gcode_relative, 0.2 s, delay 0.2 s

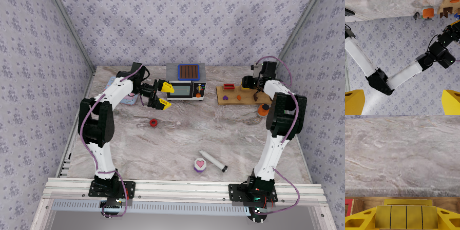R 562 -368 83, 70 9 -71, 3 -100 -9, 45. L 357 56 207, -13 -95 -28, 99 -14 3, 69. Camera -167 13 906, 53 4 -85, 3 -100 -2

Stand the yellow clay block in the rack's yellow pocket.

T1 G91 G1 X0.1 Y-0.4 Z-1.6 A0.1 B0.2 C-0.1 S33.7
T2 G91 G1 X0.0 Y0.0 Z0.0 A0.0 B0.0 C0.0 S70.1
